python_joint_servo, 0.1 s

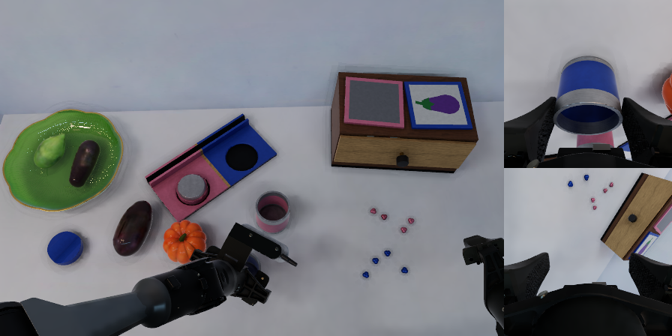R joints -8 38 -28 -1 44 61, 193 -327 195, 66 -11 -74, 71 41 57, 98. L joints -51 99 -47 24 19 -42, 247 36 53, 36 -22 -91, 52 85 0, 66. Camera 3 2 855, 49 1 -87, -1 -100 -2
right.servo_j([-0.132, 0.655, -0.491, -0.012, 0.775, 1.063])
right.gripper.move(0.098)
left.servo_j([-0.883, 1.726, -0.817, 0.426, 0.327, -0.733])
left.gripper.move(0.066)

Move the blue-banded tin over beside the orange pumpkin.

right.gripper.move(0.099)
left.servo_j([-0.882, 1.733, -0.808, 0.444, 0.304, -0.761])
left.gripper.move(0.049)
